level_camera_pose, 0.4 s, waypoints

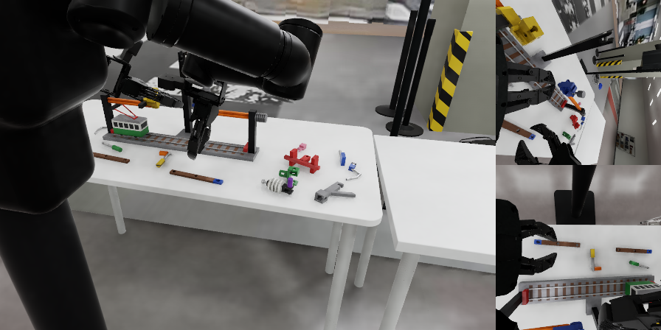R -146 482 895, -23 97 9, 29 -2 96, 32. L -216 388 1052, 77 49 40, 46 -1 -89, 0. Camera 559, 0 50 86, 100 -1 0
R463621474477597509529498596032 L446597513577549540546499411000

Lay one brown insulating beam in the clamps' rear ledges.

R463625471475596509535500594033
